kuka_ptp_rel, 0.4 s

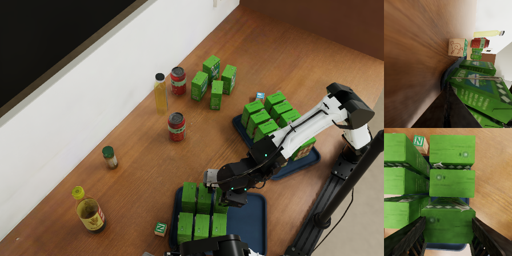R joints 60 117 91 -40 13 28, 269 155 102, 36 21 -91, 51 -86 0, 55. L joints 44 128 64 -50 60 28, 301 339 19, 46 -76 -46, 23 -40 89, 0. Camera 78 580 1101, 33 -47 -82, -82 -58 0

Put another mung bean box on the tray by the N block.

R: PTP_REL {A1 0.11, A2 1.75, A3 -0.38, A4 0.26, A5 -0.22, A6 0.26}
R: GRIP(33.2)
